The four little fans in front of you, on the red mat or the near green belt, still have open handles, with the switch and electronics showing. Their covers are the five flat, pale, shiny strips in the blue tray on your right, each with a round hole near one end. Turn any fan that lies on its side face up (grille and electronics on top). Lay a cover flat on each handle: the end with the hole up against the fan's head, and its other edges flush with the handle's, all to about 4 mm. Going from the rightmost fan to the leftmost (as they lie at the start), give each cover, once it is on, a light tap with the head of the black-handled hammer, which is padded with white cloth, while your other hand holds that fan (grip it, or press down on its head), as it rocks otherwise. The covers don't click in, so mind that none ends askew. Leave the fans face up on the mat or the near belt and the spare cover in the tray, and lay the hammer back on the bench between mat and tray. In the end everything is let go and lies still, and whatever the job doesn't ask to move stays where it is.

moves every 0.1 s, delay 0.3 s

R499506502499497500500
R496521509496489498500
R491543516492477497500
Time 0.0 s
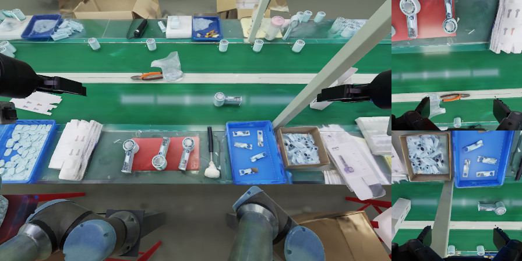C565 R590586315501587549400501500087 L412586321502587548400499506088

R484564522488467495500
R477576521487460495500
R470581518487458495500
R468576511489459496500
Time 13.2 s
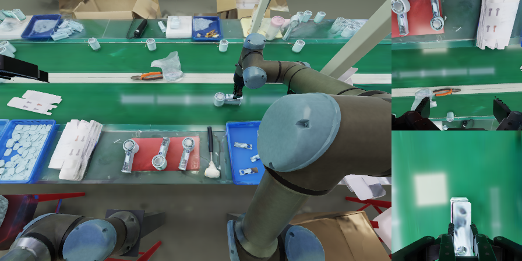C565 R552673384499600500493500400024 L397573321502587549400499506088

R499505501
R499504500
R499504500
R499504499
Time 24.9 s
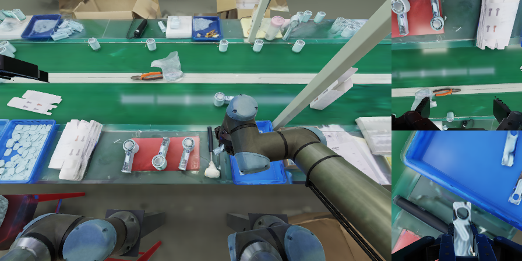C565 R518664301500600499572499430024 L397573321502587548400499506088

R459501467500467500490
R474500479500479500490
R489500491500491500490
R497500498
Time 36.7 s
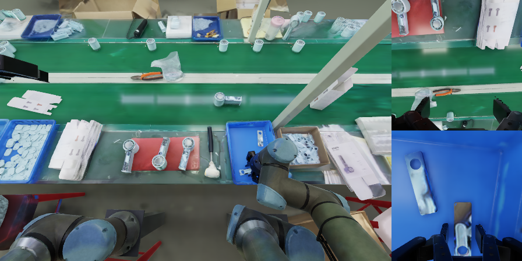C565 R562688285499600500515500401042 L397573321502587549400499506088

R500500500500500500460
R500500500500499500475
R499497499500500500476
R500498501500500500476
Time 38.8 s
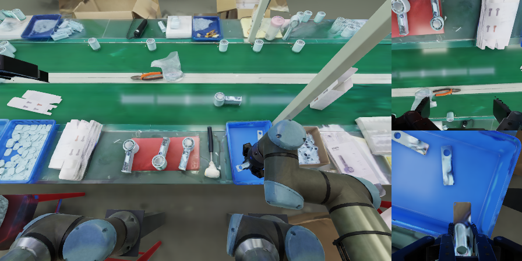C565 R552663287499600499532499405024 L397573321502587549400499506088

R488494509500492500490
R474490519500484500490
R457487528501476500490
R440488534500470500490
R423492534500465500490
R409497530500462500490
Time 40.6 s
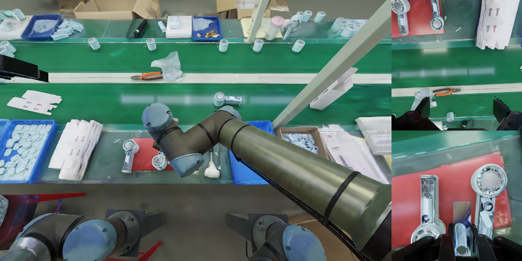C565 R473665299500600499598499482024 L397573321502587549400499506088

R496501505
R492503509
R489504511
R489505511
R489505511
R490505511
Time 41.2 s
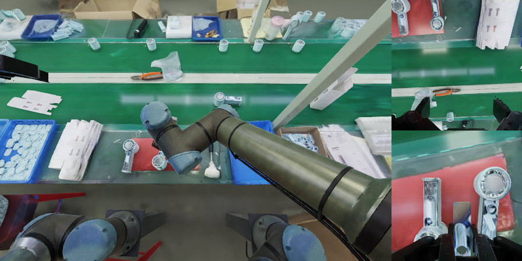C565 R471666302500600499598499482024 L397573321502587549400499506088

R490504511
R490504511
R489504511
R493504506
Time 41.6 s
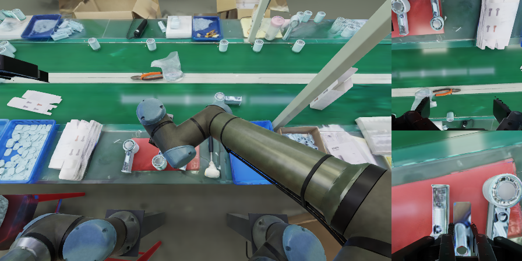C565 R467667306500600499598499482024 L397573321502587549400499506088

R494503506
R495503505
R492503508
R493503507
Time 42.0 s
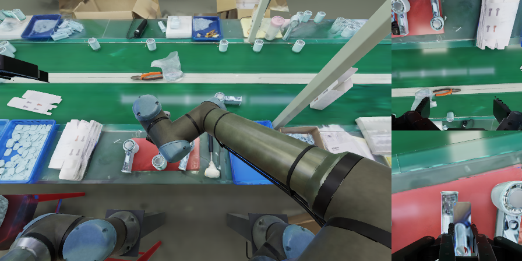C565 R464669309500600499598500482024 L397573321502587549400499506088

R495502505
R496503503500501500490
R496504503
R496505504
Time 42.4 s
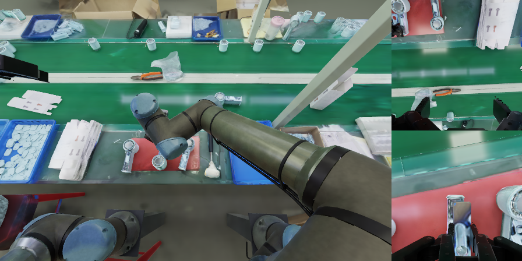C565 R462669311500600499598500482024 L397573321502587549400499506088

R496505504
R497504503
R497503502
R498503500
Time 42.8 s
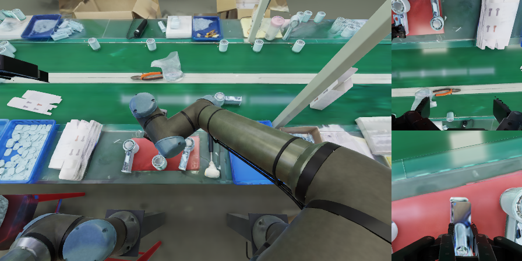C565 R460671313500600499598500481024 L397573321502587549400499506088

R499504500
R500504499
R501505499
R501505498
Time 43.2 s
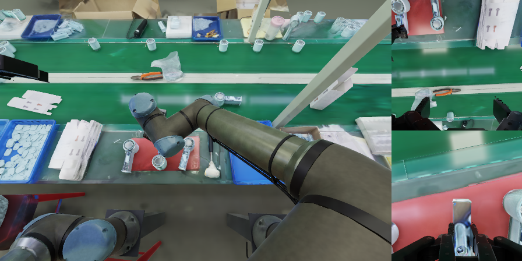C565 R460672313500600500598500481024 L397573321502587549400499506088

R500505498
R500504498
R500504498
R501504499
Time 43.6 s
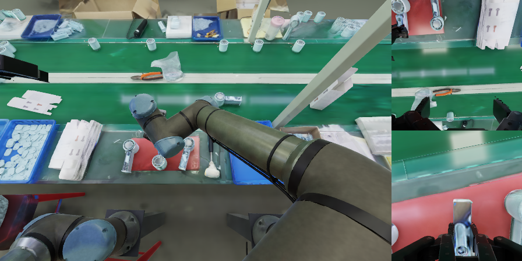C565 R460673313500600500598500481024 L397573321502587549400499506088

R501504498
R501504499
R501504498
R501505499
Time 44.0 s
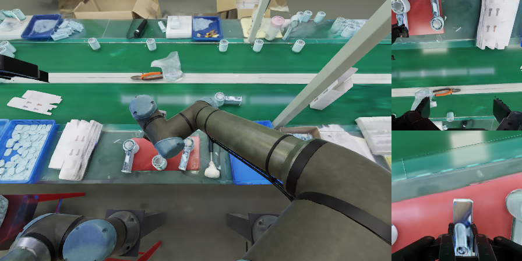C565 R459674313500600500598500481024 L397573321502587549400499506088

R501504498
R501504499
R501503498
R501502499
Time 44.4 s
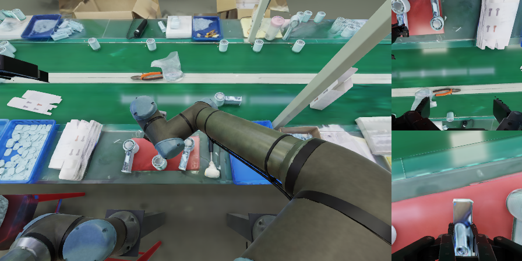C565 R459675313500600500598500481024 L397573321502587549400499506088

R501502499
hold
hold
hold
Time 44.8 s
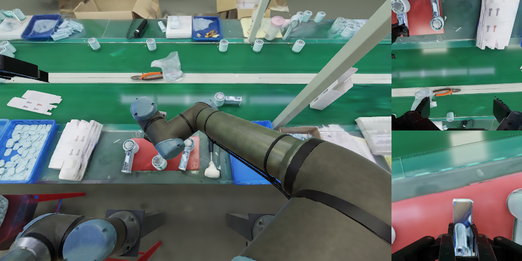C565 R460676313500600499598500481024 L397573321502587549400499506088

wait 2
R500499500500500500518
R500499500500500500518
R508486499500505500518
R516472498500509500510
R525465498500513500500
R528468498500514500500
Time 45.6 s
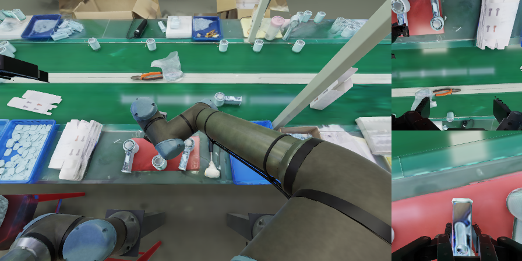C565 R461673312500600499598499478042 L397573321502587549400499506088

R520481499500510500500
R509491499500505500500
hold
hold
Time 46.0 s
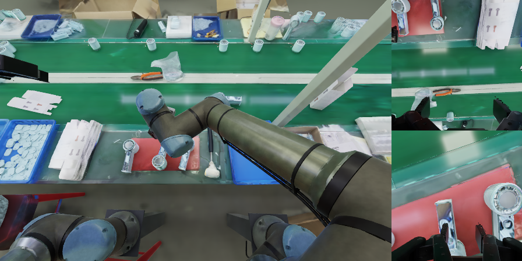C565 R469664312500600499594499465042 L397573321502587549400499506088

hold
R506500502
R523500510500504500500
R548499520500508500500
R573499528500514500500
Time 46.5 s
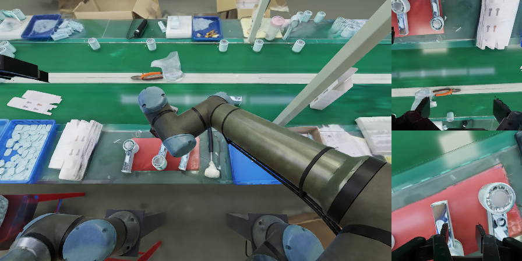C565 R469664312500600499593499464042 L397573321502587549400499506088

R593500528500517500500
R608503523501520500500
R618504514501522500500
R621507502501523500500
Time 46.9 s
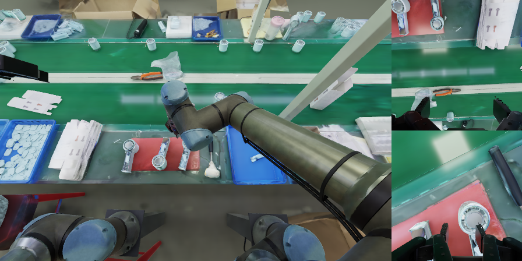C565 R497664321500600499586499448042 L397573321502587549400499506088

R619509490500524500500
R611512478500524500500
R600513469500523500500
R584514464501521500500
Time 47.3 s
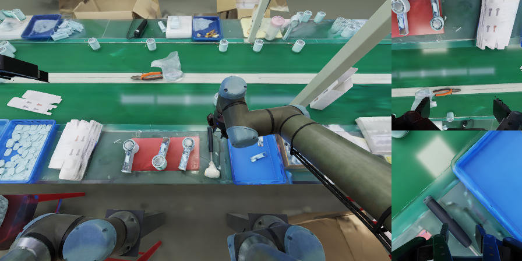C565 R535667322500600499570499429042 L397573321502587549400499506088

R568514463501519500500
R552513466500516500500
R537510473500512500500
R522506483500508500500
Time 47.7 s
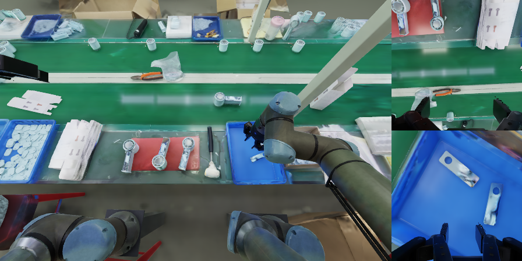C565 R567672310500600499548499412042 L397573321502587549400499506088

R509503493501504500500
R502501498
hold
hold
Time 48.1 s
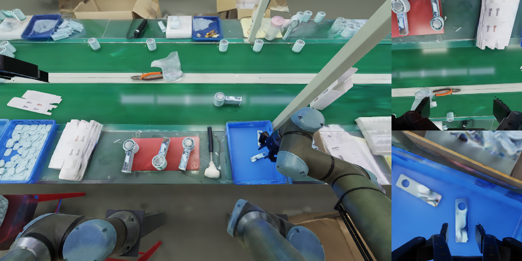C565 R577675303500600499537499407042 L397573321502587549400499506088

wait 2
R500505501
R500510501
R499513500499499500500
R499512499
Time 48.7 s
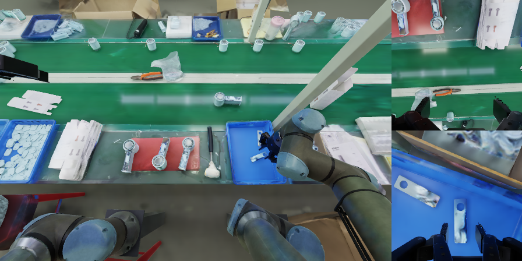C565 R577676303500600500537500407042 L397573321502587549400499506088

R499508499
R500507500
R500507500
R500509500
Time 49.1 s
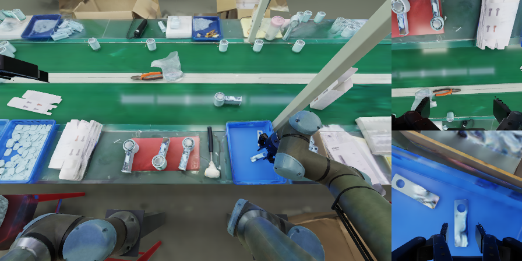C565 R577679303500600499537499407042 L397573321502587549400499506088

R500509499
R500507500
R500506499500499500500
R500506500
